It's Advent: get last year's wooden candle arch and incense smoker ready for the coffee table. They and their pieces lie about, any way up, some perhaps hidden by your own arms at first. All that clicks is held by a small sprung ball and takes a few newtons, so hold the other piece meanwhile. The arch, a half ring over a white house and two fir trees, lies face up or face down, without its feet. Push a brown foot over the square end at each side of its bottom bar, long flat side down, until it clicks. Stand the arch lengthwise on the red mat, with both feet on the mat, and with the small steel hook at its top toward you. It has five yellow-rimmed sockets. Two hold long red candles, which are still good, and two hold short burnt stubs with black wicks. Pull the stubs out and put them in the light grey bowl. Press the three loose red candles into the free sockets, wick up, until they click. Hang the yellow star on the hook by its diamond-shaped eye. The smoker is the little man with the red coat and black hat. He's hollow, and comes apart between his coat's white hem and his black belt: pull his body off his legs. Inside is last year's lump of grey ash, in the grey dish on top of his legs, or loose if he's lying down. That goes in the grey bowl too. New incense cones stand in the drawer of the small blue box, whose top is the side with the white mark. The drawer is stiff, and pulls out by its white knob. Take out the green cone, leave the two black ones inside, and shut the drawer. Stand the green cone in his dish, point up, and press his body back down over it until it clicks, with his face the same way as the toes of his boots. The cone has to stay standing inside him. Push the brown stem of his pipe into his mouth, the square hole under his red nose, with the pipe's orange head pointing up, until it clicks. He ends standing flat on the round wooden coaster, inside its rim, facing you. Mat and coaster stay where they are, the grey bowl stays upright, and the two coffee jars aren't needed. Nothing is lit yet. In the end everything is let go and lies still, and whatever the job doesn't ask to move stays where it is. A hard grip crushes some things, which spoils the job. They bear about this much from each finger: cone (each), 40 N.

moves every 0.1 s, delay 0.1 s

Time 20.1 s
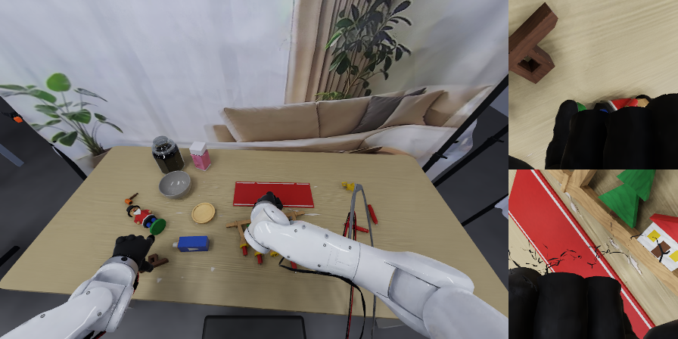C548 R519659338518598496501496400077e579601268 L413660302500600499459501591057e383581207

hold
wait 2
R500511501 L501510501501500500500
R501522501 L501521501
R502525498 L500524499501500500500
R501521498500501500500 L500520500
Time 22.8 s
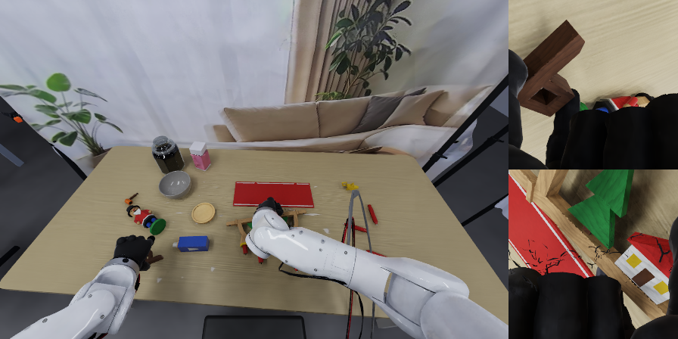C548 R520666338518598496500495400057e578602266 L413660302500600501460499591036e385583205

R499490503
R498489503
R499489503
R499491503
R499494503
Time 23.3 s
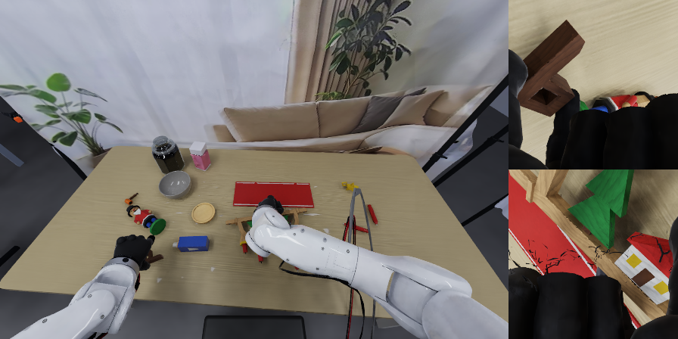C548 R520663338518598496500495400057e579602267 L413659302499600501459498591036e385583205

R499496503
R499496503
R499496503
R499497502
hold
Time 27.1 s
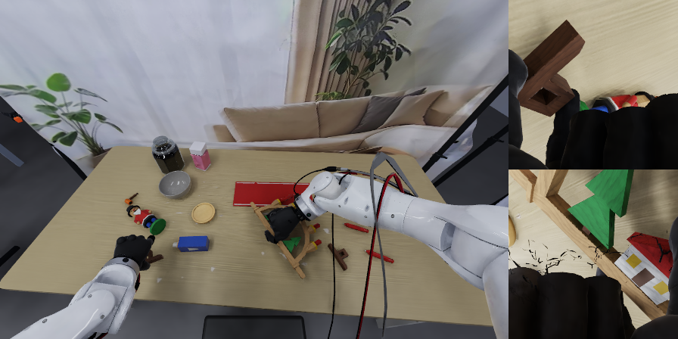C548 R520661330495598518590496543057e595575280 L413659302499600501459498591036e385583205

R502504500500481499490
R501505500500482499490
R502507500500484500490
R502508500500485500490
R502510500500490499490
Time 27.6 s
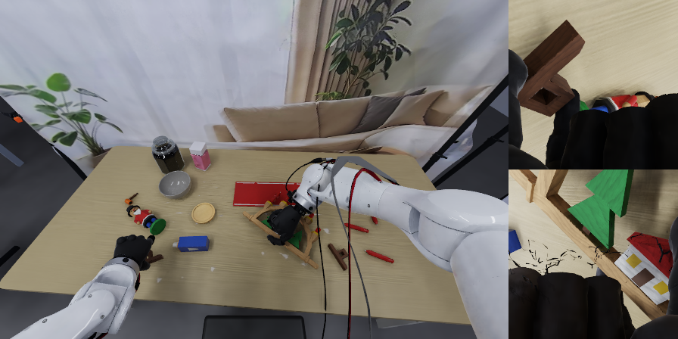C548 R520663329489598516571496570057e585575286 L413659302499600501459498591036e385583205

R501510501500495499490
R502509500500497499490e490498506
R502508499e492497505
R504509500
R502509500
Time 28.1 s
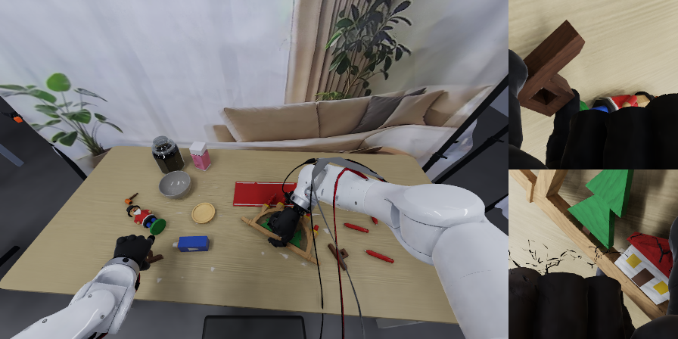C548 R520667329489598516567495574057e579575289 L413659302499600501459498591036e385583205

R501508500
R501505499
R501503499
R501502499
hold
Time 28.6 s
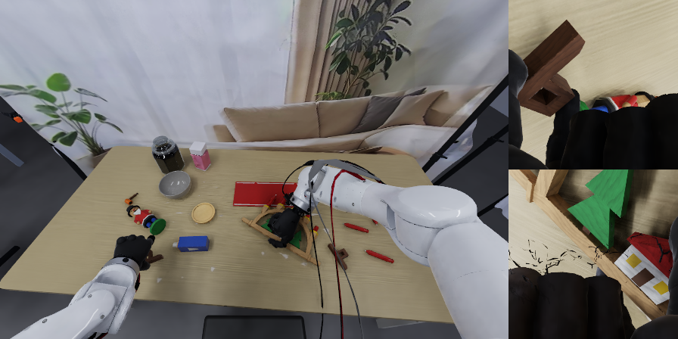C548 R521669329490598516567495574057e578576289 L413659302499600501459498591035e385583205

hold
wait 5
R500501500500500500521
R500502500500500500521
R500501500500500500516
hold
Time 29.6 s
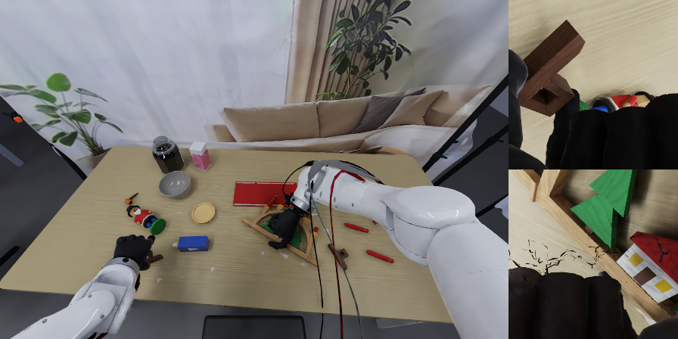C548 R521669330490598516567495574069e579576289 L413659302499600501459498591035e385583205

R500489499499501501500
R499476499498503502500
R498475502496508504500
R497482502495512505500e514490498
R498489501494515506500e513494496
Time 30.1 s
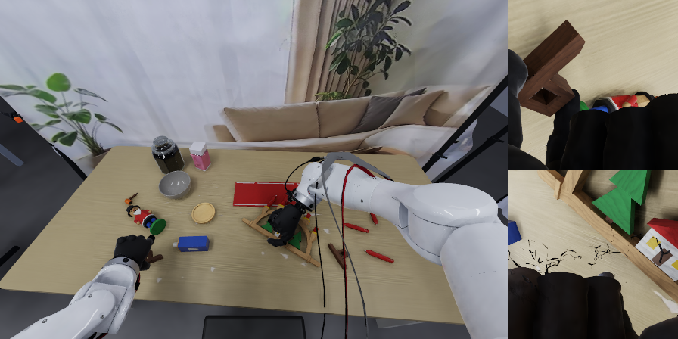C548 R519661329485598511575504566069e584573287 L413659302499600501459498591035e385583205

R500492500493515505500
R499493500492515506500
R497492500492515507500
R498493500493516507500
R498494500493516507500
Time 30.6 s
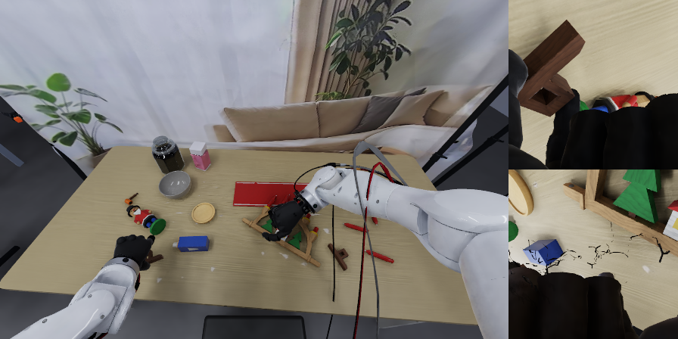C548 R518657330476597504589521541069e590574283 L413659302499600501459498591035e385583205

R497494499492516507500
R497494499492516507500
R497495499492516507500
R497497499492516507500
R497497499492516507500
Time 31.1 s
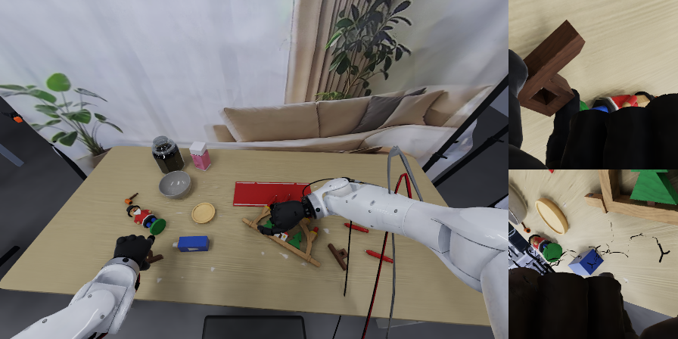C548 R516654330464593499593536509069e597577276 L413659302499600501459498591035e385583205

R497498499492516506500
R497499499492516506500
R496499498492516507500
R497500498492516507500
R497500498492515507500
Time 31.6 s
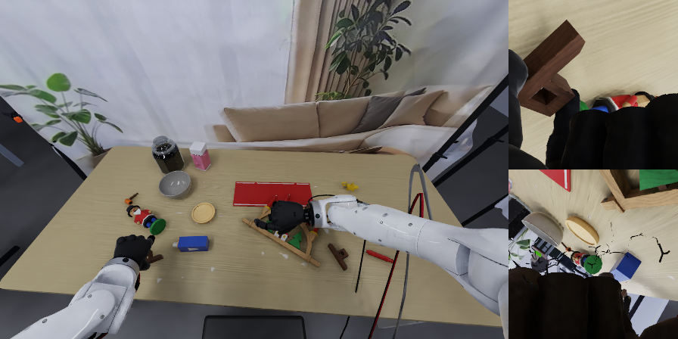C548 R515653331453588498586546479069e602580270 L413659302499600501459498591035e385583205

R497500499492515507500
R496500499492516507500
R496501498493516507496
R496501498493516507500
R497500498492516507490
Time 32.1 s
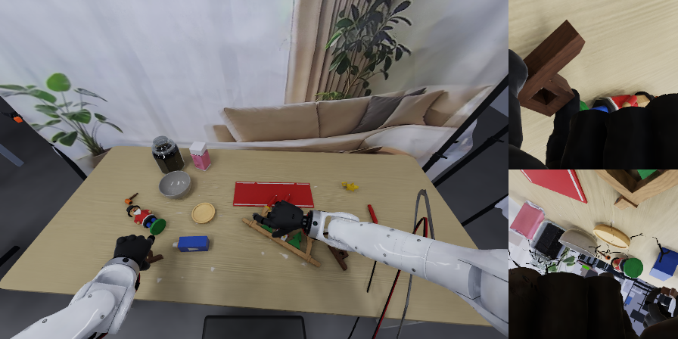C548 R513653331442581502569551449069e605584263 L413659302499600501459498591035e385583205

R496500498492515507491
R496500498492515507488
R496500498492516507491
R496500498492516507488
R495501498492515507492
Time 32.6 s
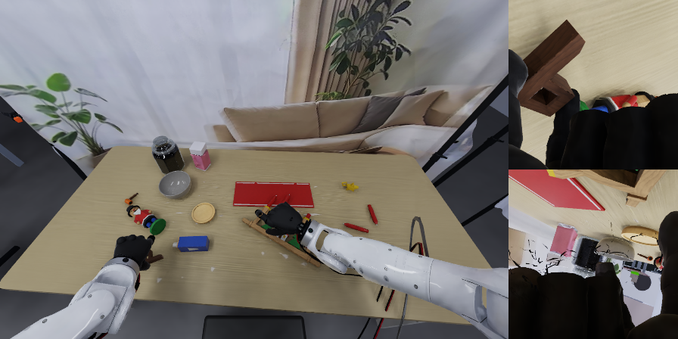C548 R512653331433574510543549424047e605588257 L413659302499600501459498591035e385583205

R494501499492515507488
R494502499492516507491
R494503498492516507495
R494503498492515508500
R494504498492515508500
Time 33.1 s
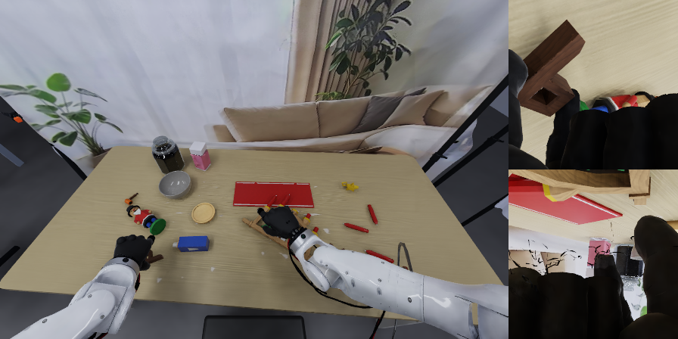C548 R510655332429567520512540409028e603594253 L413659302499600501459498591035e385583205

R495504499492516507500
R494505499492516507500
R494505499492515508500e484519486
R494506499492515508500e482520485
R496507500492516507500
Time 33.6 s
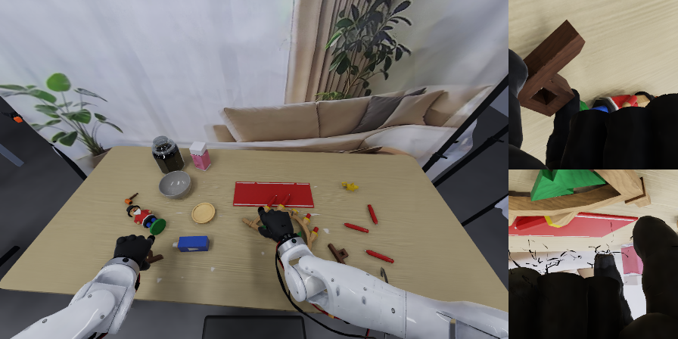C548 R508658332428561533478525406028e595603247 L413659302499600501459498591035e385583205

R496507500492516507500
R496507500493515507500
R498505500495510504500
R498505501495510504500
R498506502494513506500
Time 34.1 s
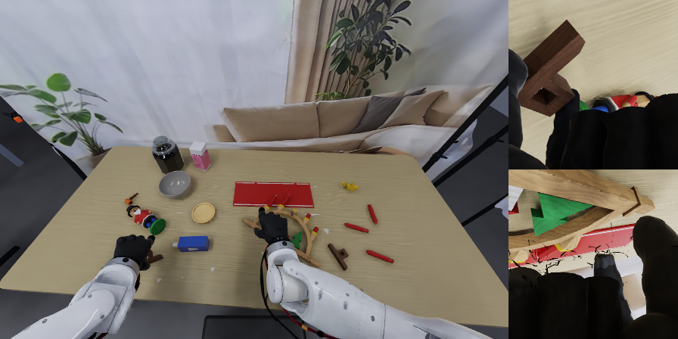C548 R506660332430558542456512411028e587609243 L413659302499600501459498591035e385583205

R497504500495510505500
R500502500498504502500
Re497502494
Re498502495
hold
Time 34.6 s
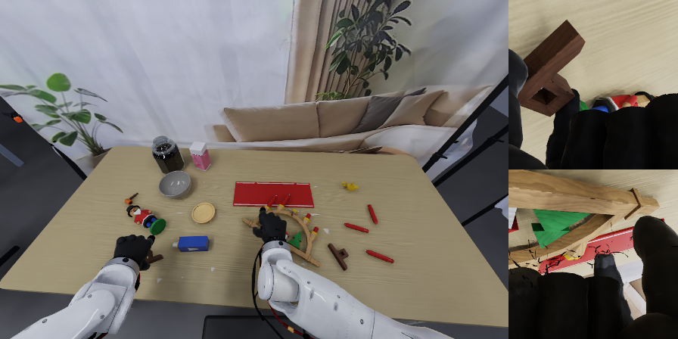C548 R505661332432557547447505416028e582612240 L413659302499600501459498591035e385583205

hold
hold
hold
R499511502
R498521503
R499523503499501500500
